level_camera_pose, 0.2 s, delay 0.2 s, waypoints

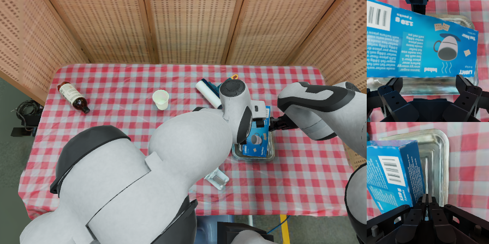R 358 794 289, -30 95 4, 95 30 -6, 1. L 238 797 278, 33 94 -6, -6 -4 -100, 85. Camera 878, -1 93 37, 100 1 0
R589698322470595504595530494001 L560699320533594494494496400085

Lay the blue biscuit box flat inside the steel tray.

R587702322469595501595531495000 L562702324534594498495500400085
